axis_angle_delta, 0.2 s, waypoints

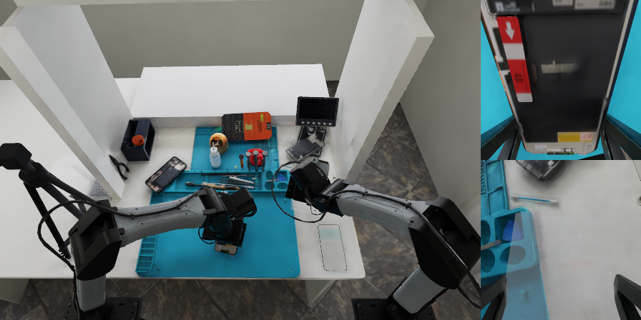R 348 -193 71, 60 1 -80, -19 -97 -15, 90. L 197 53 51, 7 -9 -99, -23 -97 7, 69. Camera -117 -12 907, 57 3 -82, 1 -100 -3

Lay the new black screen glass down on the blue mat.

right position: 0.7 -2.8 -2.3; rotation: -0.68 -0.54 0.50 14.0; gripper: 8.5
left position: 0.3 1.1 -1.0; rotation: 0.36 0.61 0.70 11.8; gripper: 6.2
